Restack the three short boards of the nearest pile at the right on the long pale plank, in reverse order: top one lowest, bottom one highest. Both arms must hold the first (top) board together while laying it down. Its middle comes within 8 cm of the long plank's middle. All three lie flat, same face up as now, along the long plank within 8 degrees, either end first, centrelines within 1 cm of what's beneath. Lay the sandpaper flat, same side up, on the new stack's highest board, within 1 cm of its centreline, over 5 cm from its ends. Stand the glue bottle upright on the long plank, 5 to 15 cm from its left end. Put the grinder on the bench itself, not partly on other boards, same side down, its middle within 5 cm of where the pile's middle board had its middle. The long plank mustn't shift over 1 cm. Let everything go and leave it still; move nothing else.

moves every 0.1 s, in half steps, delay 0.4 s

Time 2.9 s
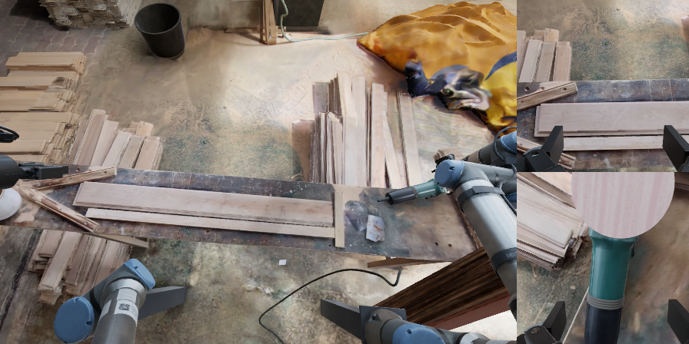C567 R666719332501600502535501406087 L361653316504589546600500491088

hold
R500510502
R500520504500502500500
R498530504500504500500
R498532504
R498532502500504500500
R498530502
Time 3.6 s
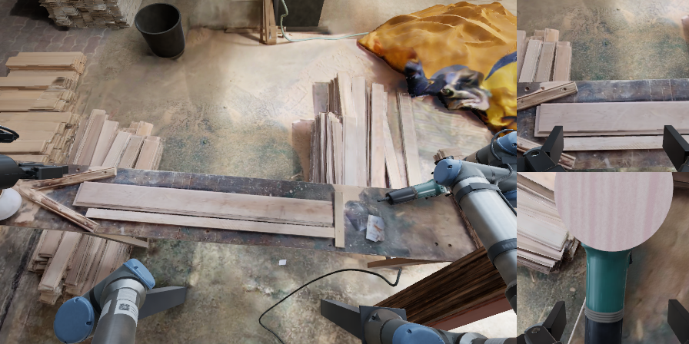C567 R668724333500600500532500405087 L361653316504589546600500491088

R496530502500506500500
R496530502
R498530502
R498530502498504500500
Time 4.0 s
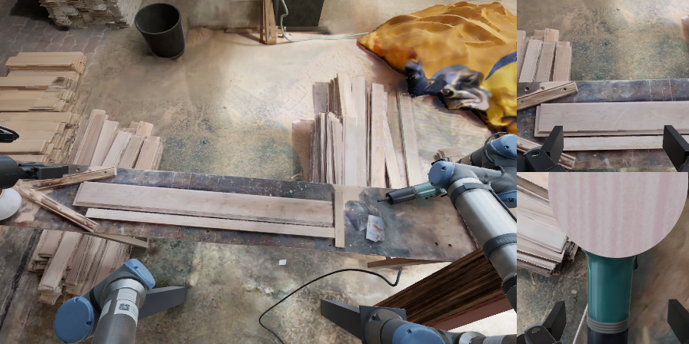C567 R668728334500600500529500404087 L361653316504589546600500491088

R498530504
R496532502500504500500
R498530502
R498530498
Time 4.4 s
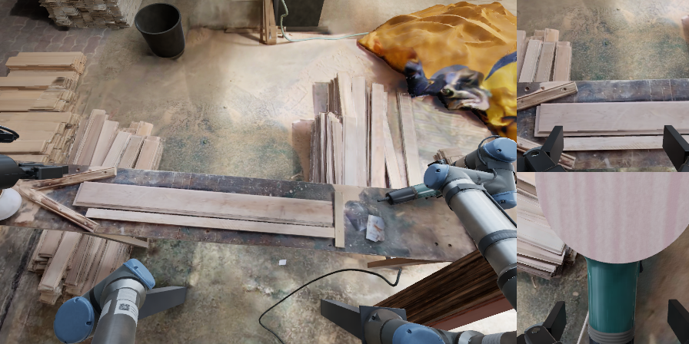C567 R668733334500600500527500404087 L361653316504589546600500491088

R500530500
R498530498
R500530498
R498528498
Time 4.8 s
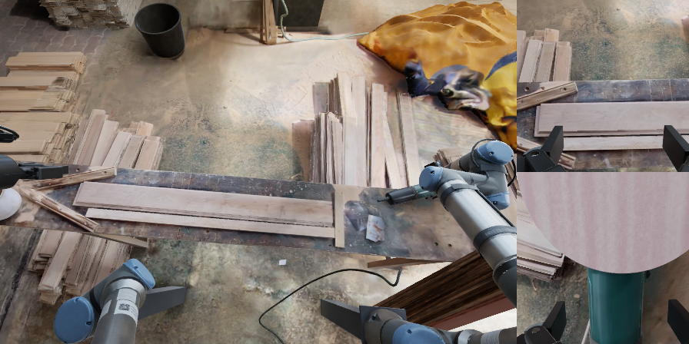C567 R667739335500600501525500403087 L361653316504589546600500491088

R500530498
R500530498
R500524498498500500490
R498518498498500500490
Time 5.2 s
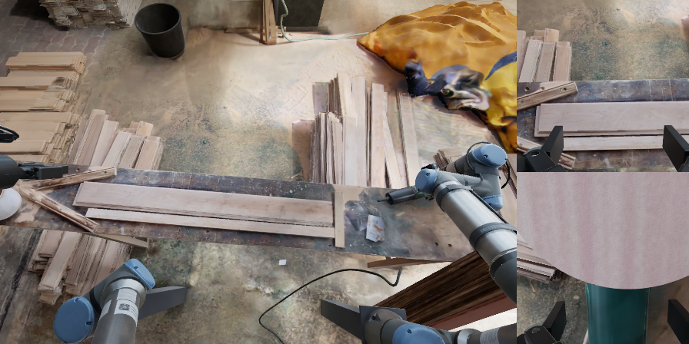C567 R667744335500600501525500403087 L361653316504589546600500491088

R500512498500500500482
R498506500500500500491
R500502498500500500485
R500500498498502500493
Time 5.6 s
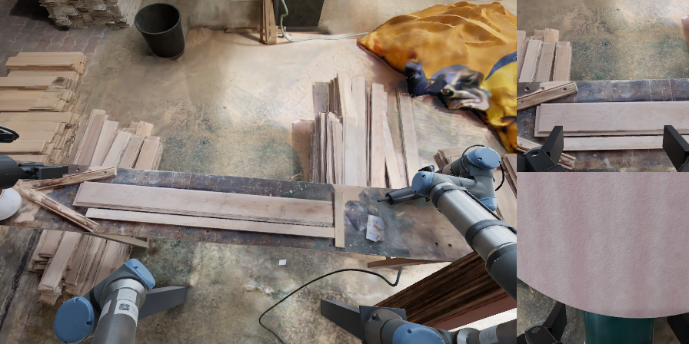C567 R667748335500600500525500403082 L361653316504589546600500491088

R500496500500502500487
R500494500500500500492
R500492500500500500460
R498490502500500500460
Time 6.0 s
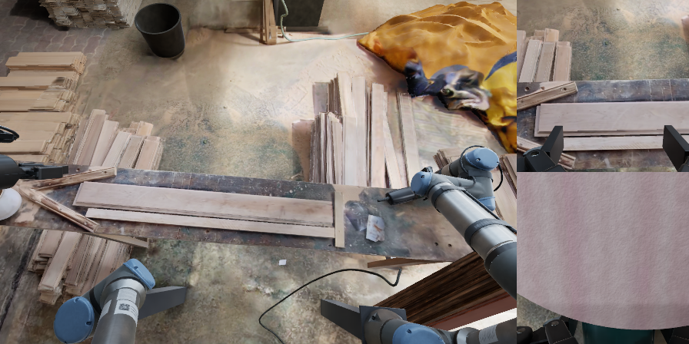C567 R667749335500600500525500403065 L361653316504589546600500491088

R498486502502500500460
R500484504502500500460
R500470504
R500460504
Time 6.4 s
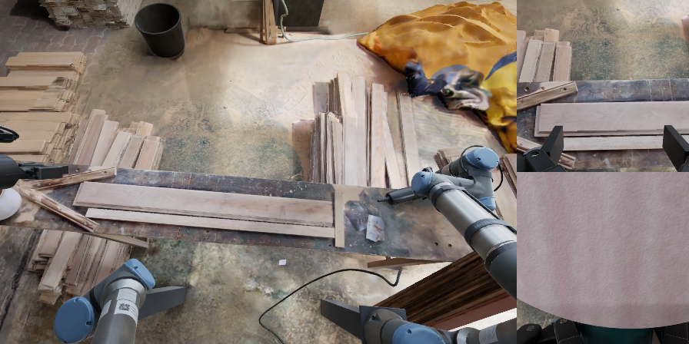C567 R667749334500600499525499403059 L361653316504589546600500491088

R500448506
R500450506
R500466504
R500480504
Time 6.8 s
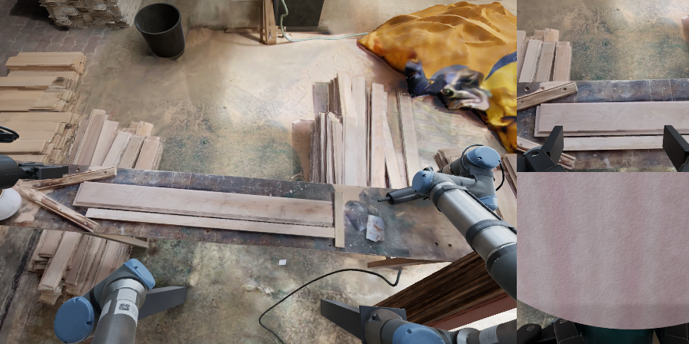C567 R667747334500600499525499403059 L361653316504589546600500491088

R500492504
R500492504
R500492504
R500492504
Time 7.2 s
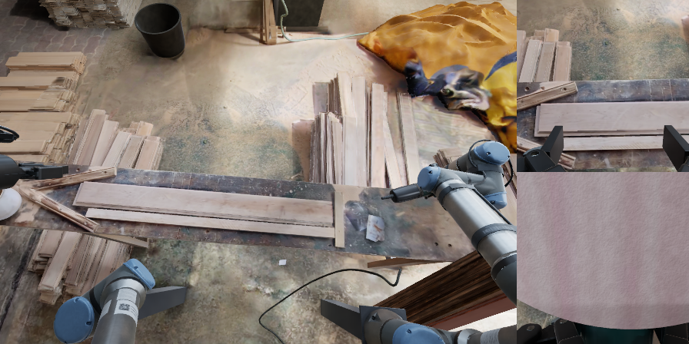C567 R667740334500600499525499403059 L361653316504589546600500491088

R500494502
hold
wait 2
R497498482
R487498431500498500490
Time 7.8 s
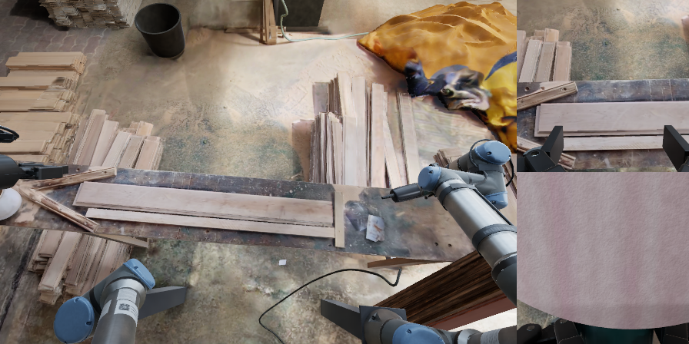C567 R667739335500600499525499403059 L361653316504589546600500491088

R475500363
R465508314500496500490
R462516300
R466524320500496500490
R476522375
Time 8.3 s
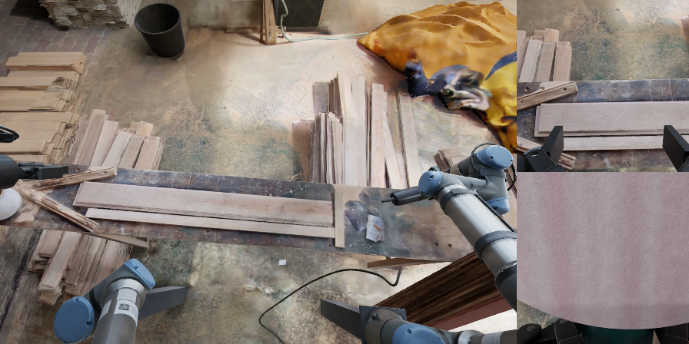C567 R666739327500600500525500403059 L361653316504589546600500491088

R490512443
R497504486
hold
hold
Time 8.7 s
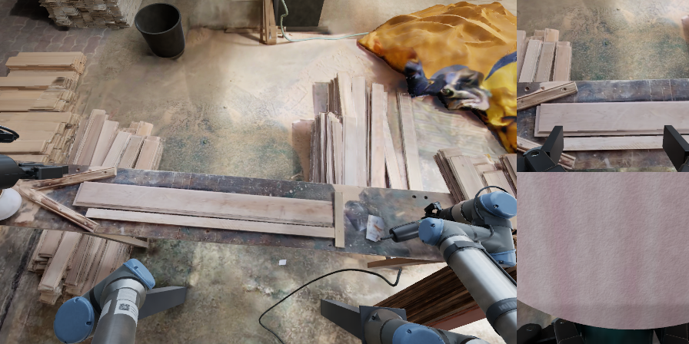C567 R659742294500600500527500404059 L361653316504589546600500491088

hold
R499506490
R499512480
R498516472
R498516474
R498516474
R498516474
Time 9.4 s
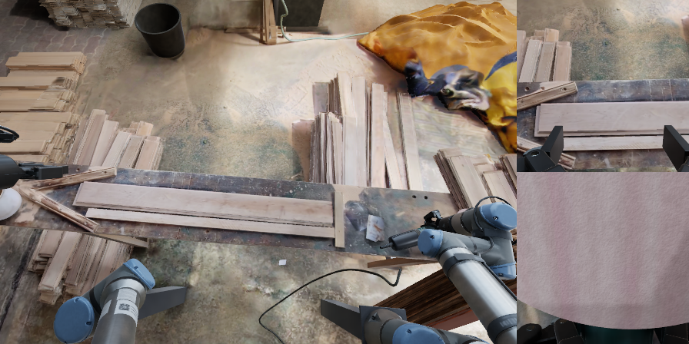C567 R659743289500600500527500404059 L361653316504589546600500491088

R501514480
R501512488
R502510496
R500510496
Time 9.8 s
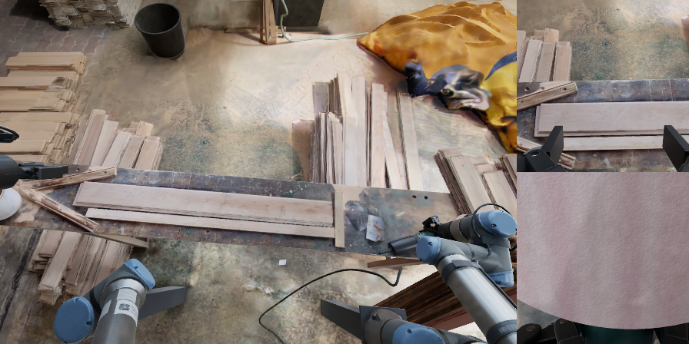C567 R658746284500600500527500404059 L361653316504589546600500491088

R500506498500500500529
R500506496500500500529
R500504498500500500529
R500502496498500500521
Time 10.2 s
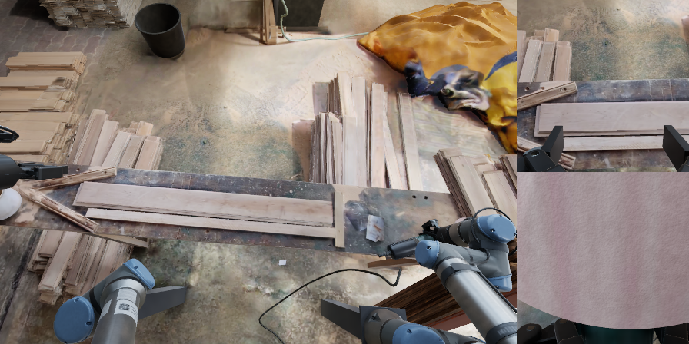C567 R658748283500600500527500404059 L361653316504589546600500491088

R500494496498500500508
R500486496
R500462496
R500440496
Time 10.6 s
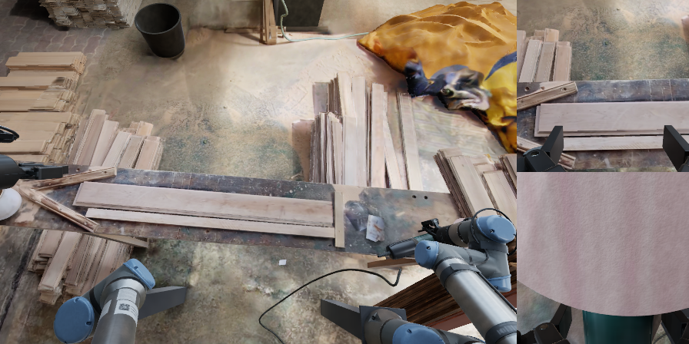C567 R658748283500600501527501404083 L361653316504589546600500491088

R500418498
R500412498
R500408498498500500460
R500408496498500500460
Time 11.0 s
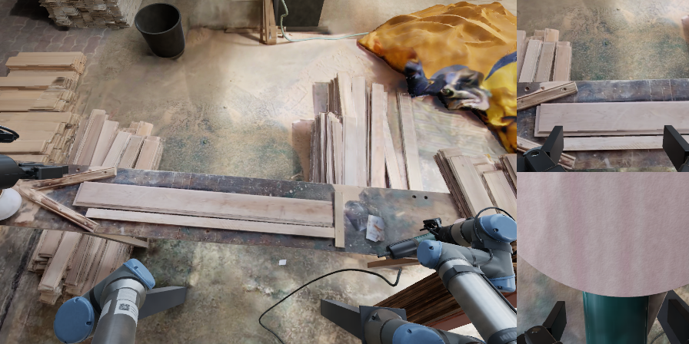C567 R658743282500600501527500404087 L361653316504589546600500491088

R500442498498500500460
R500476498500500500460
R500504498498500500460
R500504496498500500460
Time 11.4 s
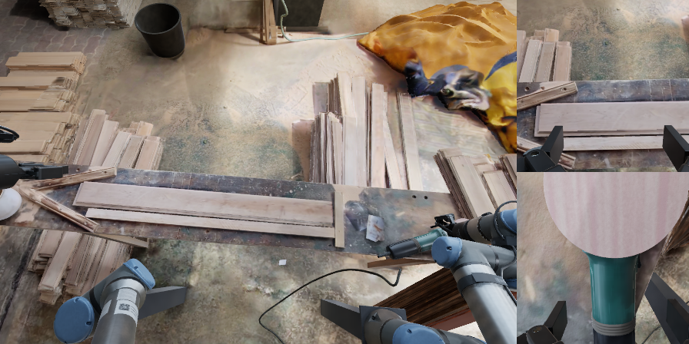C567 R658727282500600500527500404077 L361653316504589546600500491088

R500504496498500500471
R500504498500500500487
R500504498500500500495
hold
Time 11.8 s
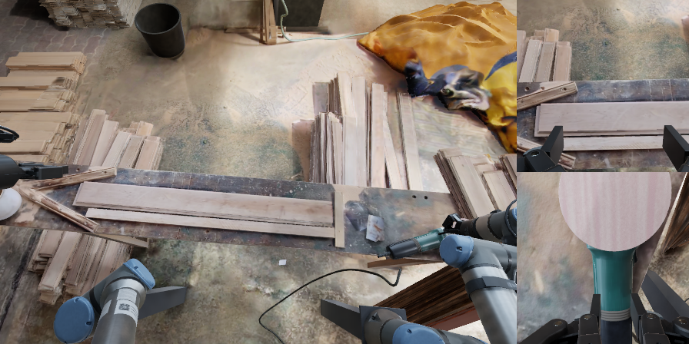C567 R658721283500600501527500404021 L361653316504589546600500491088

hold
hold
R500500502498498500500
R505494512500494500500
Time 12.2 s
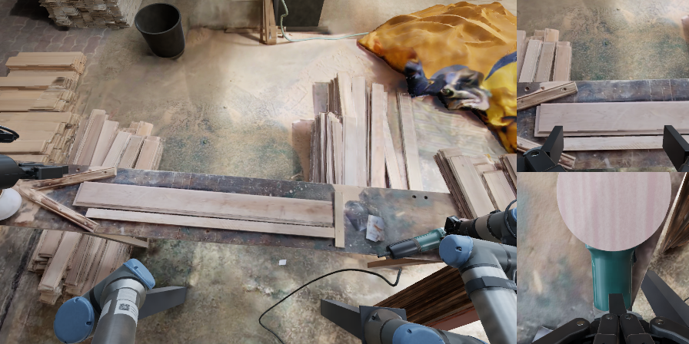C567 R658722282500600500527500404000 L361653316504589546600500491088

R514488527500488500500
R521482545500482500500
R530478560500476500500
R535476572500470500500
R546476581500466500500
R552478591500462500500
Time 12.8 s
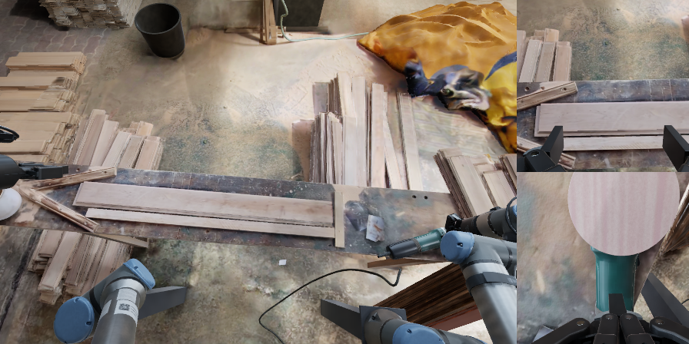C567 R660720285500600500532500405000 L361653316504589546600500491088

R561480600500458500500
R567486606500456500500
R574492609500454502500
R580500611500452502500
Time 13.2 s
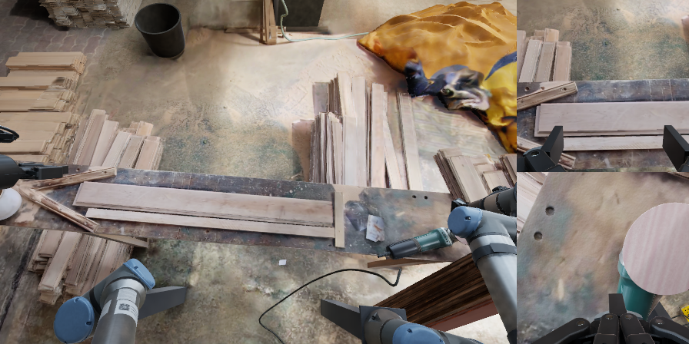C567 R666716298500600500549500413000 L361653316504589546600500491088

R586508612500448500500
R592518610500448500500
R597526606500448500500
R599534600500450500500
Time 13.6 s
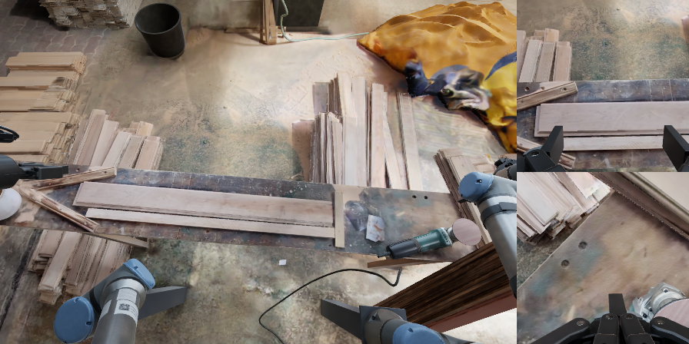C567 R679714318500600500572500430000 L361653316504589546600500491088

R596540592500450500500
R596546584500452500500
R595552576500454500500
R591556566500456500500
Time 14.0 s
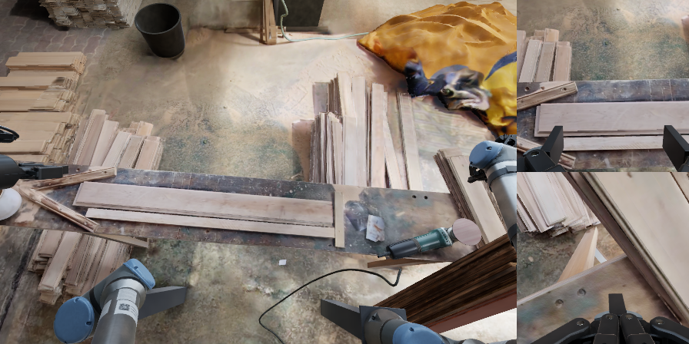C567 R696717338500600500591500458000 L361653316504589546600500491088

R584556556500458500500
R577554547500462500500
R569550539500468500500
R558546530500474500500
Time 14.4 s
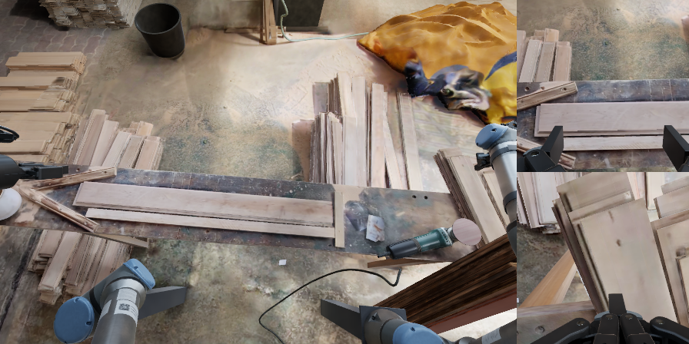C567 R713725353500600500599500487000 L361653316504589546600500491088

R546540523500478500500
R533530514500484500500
R523518508500490500500
R510508503
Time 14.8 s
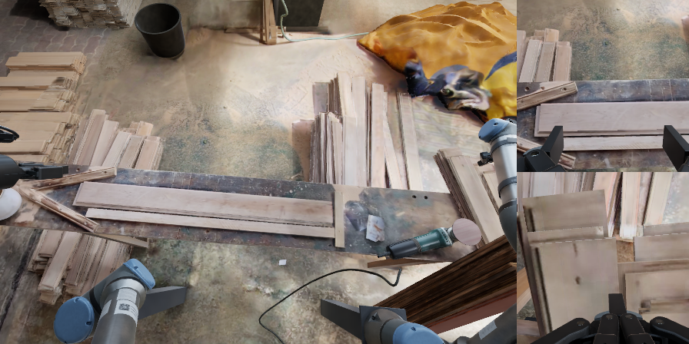C567 R728736362500600500599500512000 L361653316504589546600500491088

R504504502
hold
hold
hold
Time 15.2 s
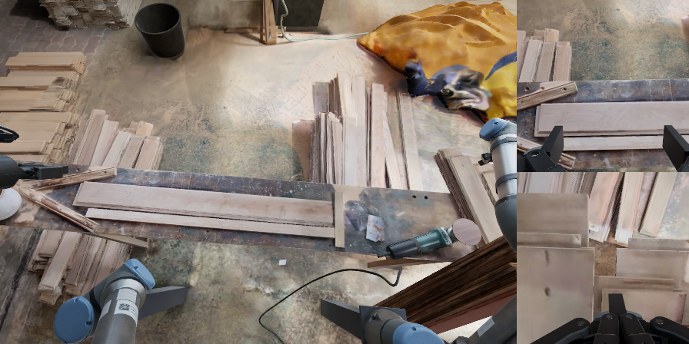C567 R732739364500600500598500519000 L361653316504589546600500491088

hold
R498510500
R494516498
R490524499
R486524499
R490518501
R492514499
R486506499
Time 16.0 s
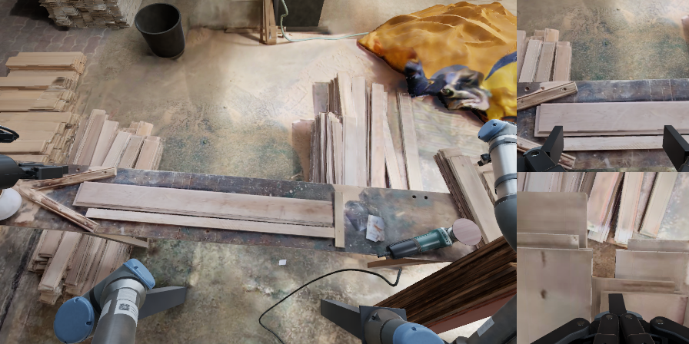C567 R732741364500600500598500520000 L361653316504589546600500491088

R476504496
R470498496
R472494496
R472496496
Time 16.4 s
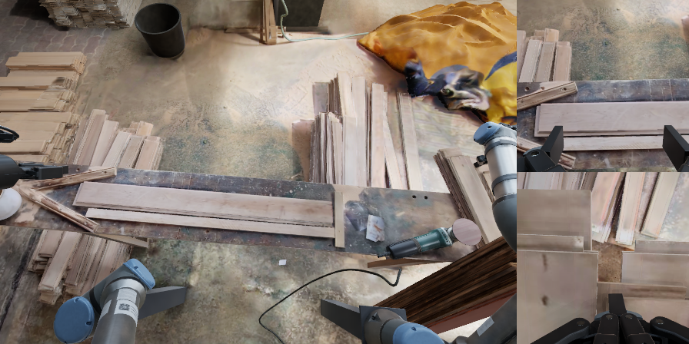C567 R731744364500600500598500520000 L361653316504589546600500491088

R470496494
R470494496
R470494496
R472494496
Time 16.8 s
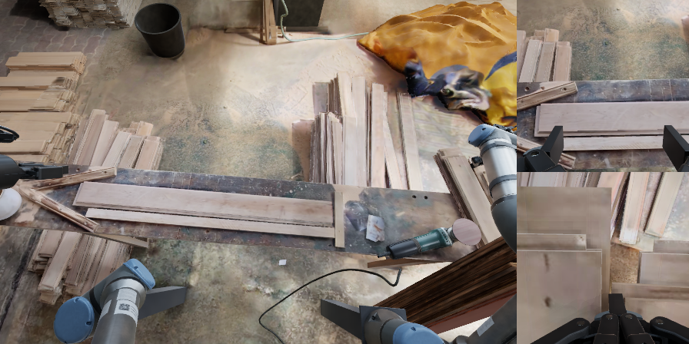C567 R726745363500600500598500520000 L361653316504589546600500491088

R472496496
R472496496
R470494496
R470494496
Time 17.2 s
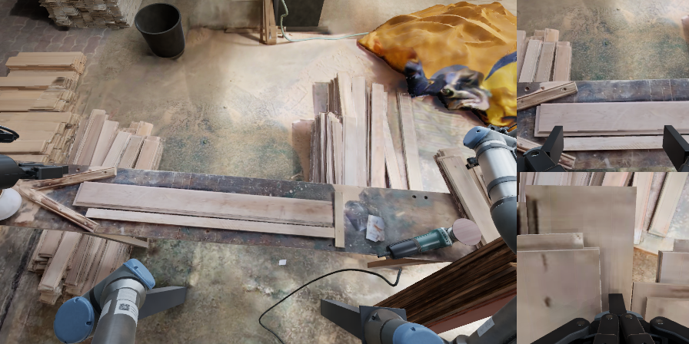C567 R721745362500600500598500520000 L361653316504589546600500491088

R470494496
R478496497
R486496497
R494496500
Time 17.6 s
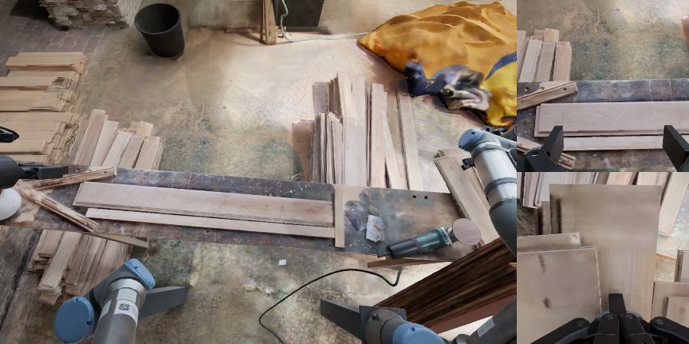C567 R716745361500600500598500520000 L361653316504589546600500491088

R496496500
R498480502
R500466502
R491452487501500484514
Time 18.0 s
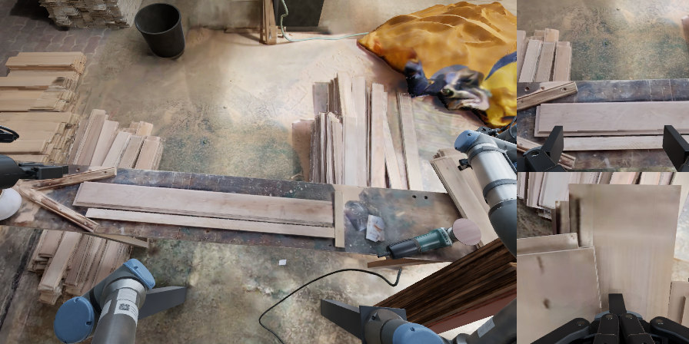C567 R713745360500600500598500520000 L361653316504589546600500491088

R480450471502500468510
R469450458503502456519
R467450458505502456507
R467450458505502456519
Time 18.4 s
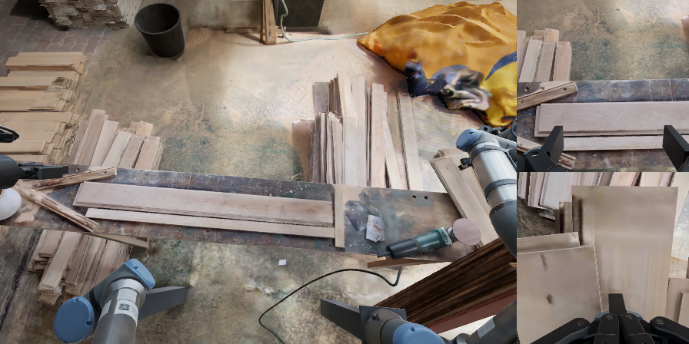C567 R712742360501600500598499520000 L361653316504589546600500491088

R467450458503502456510
R469450458503502456519
R469450458503502458511
R469450458505502458510
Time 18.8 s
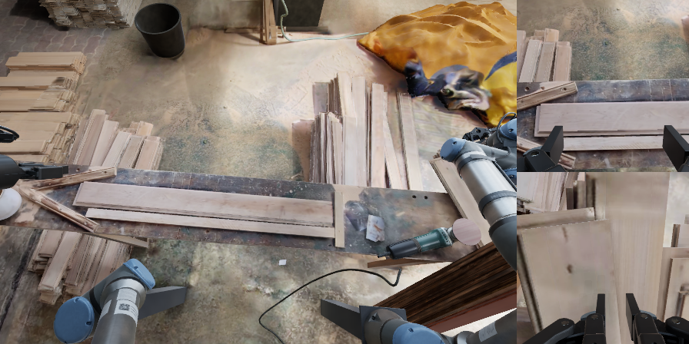C567 R708734353526596501595474518020 L361653316504589546600500491088

R467450458505502456500
R467452458505502456500
R467450458503502456500
R467450458503502458500
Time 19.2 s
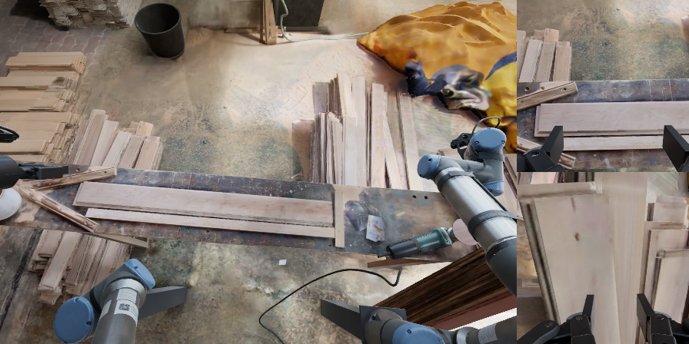C567 R702725345552585502584449517040 L361653316504589546600500491088

R467450456503502456500
R467452458505502456500
R467452458505502456500
R478468473502500472500
